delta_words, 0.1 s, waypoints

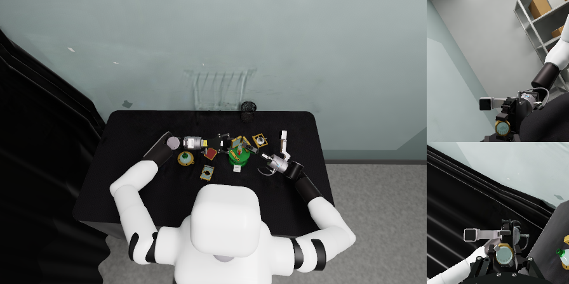R 136 1008 563, -87 -30 39, -8 86 50, 27. L 76 1005 569, 99 -8 -7, -2 50 -87, 36. Camera 1249, 0 87 50, 100 0 0

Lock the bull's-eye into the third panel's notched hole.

R left 2 up 4 tipaway 1 tipleft 1 close 27 L right 1 near 1 tipaway 0 close 1
